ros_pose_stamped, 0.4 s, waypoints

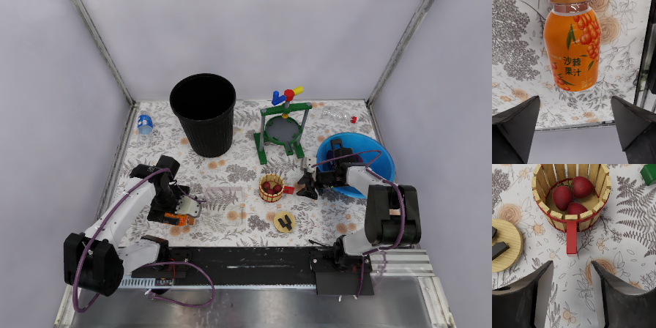R 251 -182 72, 14 85 -51, 98 -17 -2, 44. L 156 294 100, -1 -5 -100, -98 19 0, 80. Camera -177 8 961, 51 1 -86, 1 -100 -1
right_pose: {position: {x: 0.2508, y: -0.1818, z: 0.0723}, orientation: {x: -0.669, y: -0.555, z: -0.374, w: 0.325}}
right_gripper: {position: 0.0438}
left_pose: {position: {x: 0.1557, y: 0.2941, z: 0.0999}, orientation: {x: 0.637, y: -0.771, z: 0.014, w: 0.019}}
left_gripper: {position: 0.0797}

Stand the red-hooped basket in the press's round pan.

right_pose: {position: {x: 0.2560, y: -0.1489, z: 0.0387}, orientation: {x: -0.669, y: -0.557, z: -0.372, w: 0.324}}
right_gripper: {position: 0.0449}
left_gripper: {position: 0.0803}
